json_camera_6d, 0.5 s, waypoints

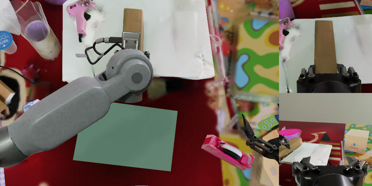R 308 44 681, -27 -83 48, 96 -26 9, 97. L -23 -122 831, -1 -27 96, 100 4 2, 56. Camera 1055, 3 -25 -97
{"right": {"position": [0.308, 0.044, 0.681], "rotation": [-0.048, -0.485, -0.873, 0.961, -0.262, 0.093], "gripper": 0.097}, "left": {"position": [-0.023, -0.122, 0.831], "rotation": [0.044, -0.962, -0.271, 0.999, 0.040, 0.023], "gripper": 0.056}}

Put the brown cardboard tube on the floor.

{"right": {"position": [0.308, 0.044, 0.681], "rotation": [-0.048, -0.485, -0.873, 0.961, -0.262, 0.093], "gripper": 0.097}, "left": {"position": [-0.091, -0.067, 0.812], "rotation": [0.111, -0.956, -0.272, 0.994, 0.113, 0.007], "gripper": 0.017}}
